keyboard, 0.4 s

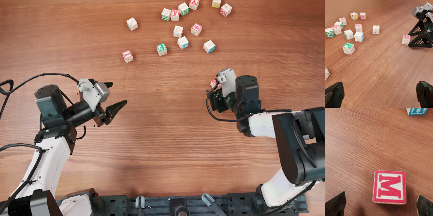R 165 876 352, -33 66 67, 90 1 43, 71. L -154 730 279, 75 32 58, 61 -2 -79, 67. Camera 905, -3 95 31, 100 3 0

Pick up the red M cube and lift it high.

R> a1 f4 w1 L> x1
